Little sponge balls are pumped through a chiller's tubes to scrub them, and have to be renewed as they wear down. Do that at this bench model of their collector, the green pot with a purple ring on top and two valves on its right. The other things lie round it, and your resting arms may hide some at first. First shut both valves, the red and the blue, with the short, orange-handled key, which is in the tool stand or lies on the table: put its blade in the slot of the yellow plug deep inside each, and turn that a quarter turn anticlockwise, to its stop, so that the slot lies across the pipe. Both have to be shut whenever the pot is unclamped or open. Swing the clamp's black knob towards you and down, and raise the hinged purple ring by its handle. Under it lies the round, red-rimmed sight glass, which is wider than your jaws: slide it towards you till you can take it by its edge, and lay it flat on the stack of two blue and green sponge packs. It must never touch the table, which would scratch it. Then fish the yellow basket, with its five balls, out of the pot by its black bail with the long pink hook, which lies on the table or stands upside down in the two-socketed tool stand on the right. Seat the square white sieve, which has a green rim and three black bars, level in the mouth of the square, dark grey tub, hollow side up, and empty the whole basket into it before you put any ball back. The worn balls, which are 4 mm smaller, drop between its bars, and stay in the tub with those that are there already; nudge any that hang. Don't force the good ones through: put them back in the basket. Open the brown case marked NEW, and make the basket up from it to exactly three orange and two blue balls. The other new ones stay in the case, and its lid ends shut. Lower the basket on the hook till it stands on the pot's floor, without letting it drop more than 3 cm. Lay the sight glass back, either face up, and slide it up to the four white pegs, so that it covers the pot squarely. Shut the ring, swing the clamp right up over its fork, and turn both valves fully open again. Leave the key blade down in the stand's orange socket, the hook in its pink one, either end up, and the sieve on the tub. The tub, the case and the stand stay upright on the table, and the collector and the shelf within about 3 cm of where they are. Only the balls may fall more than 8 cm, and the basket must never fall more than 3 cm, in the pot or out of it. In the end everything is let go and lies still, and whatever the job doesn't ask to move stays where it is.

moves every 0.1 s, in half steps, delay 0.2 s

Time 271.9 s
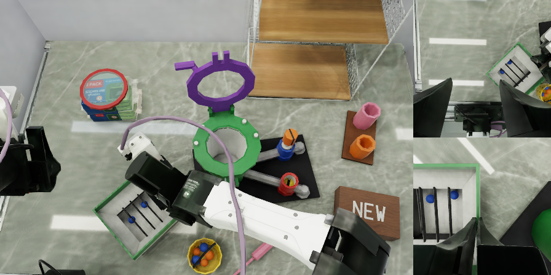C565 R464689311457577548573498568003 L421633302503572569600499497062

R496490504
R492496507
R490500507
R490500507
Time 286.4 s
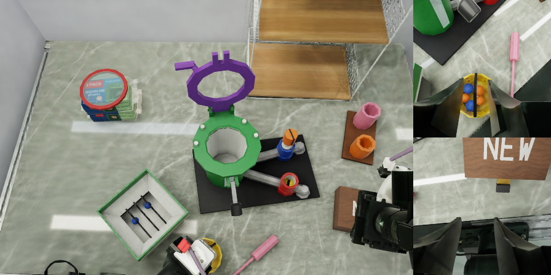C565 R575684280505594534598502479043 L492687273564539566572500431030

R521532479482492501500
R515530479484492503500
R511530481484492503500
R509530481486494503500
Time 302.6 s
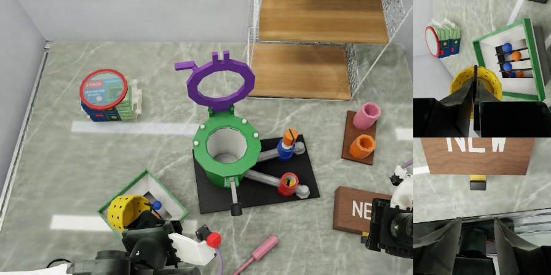C565 R584691276506597523598499478043 L465663285518562577526572436005

L553470454477498429496
L555474454477498429496
L564492460477500427496
L568512464475500427496
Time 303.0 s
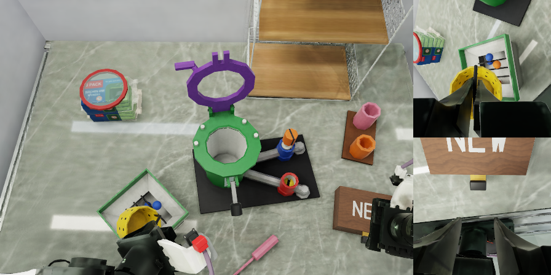C565 R584691276506597523598499478043 L469659279534562571542558430005

L572544471475500431496
L581560475476500433496
L577546477480502443496
L581544481482502443496
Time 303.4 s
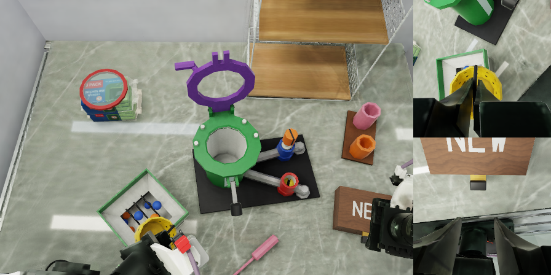C565 R584691276506597523598499478043 L474663276549557566555539426005

L583540485482500439496
L579544489482500439496
L573546489482500443496
L570532493484500445496
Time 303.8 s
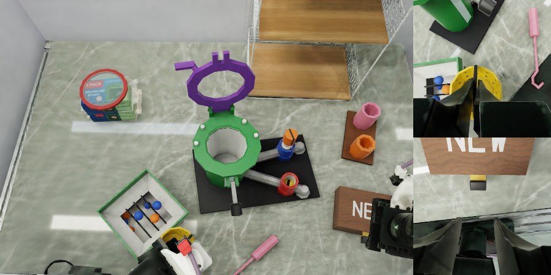C565 R584691276506597523598499478043 L481675273558552562559525423005

L566522494487500449496
L558516494487500455496
L548500493489500461496
L540496495492500466496
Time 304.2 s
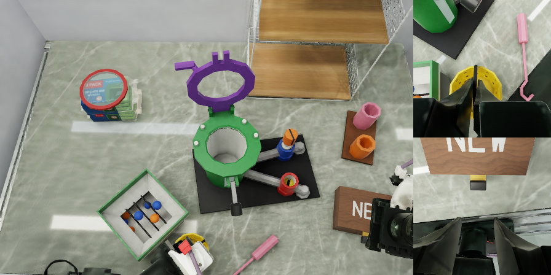C565 R584691276506597523598499478043 L486685273565547560562513423005

L532496496492500470496
L524504496494500476496
L518508497495500480496
L518506499495500482496
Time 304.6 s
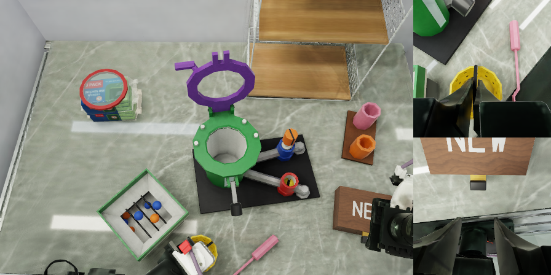C565 R584691276506597523598499478043 L489688272569543559563507422005

L518504497495500482496
L518506497495500482496
L516502499495500482496
L514498497495500482496
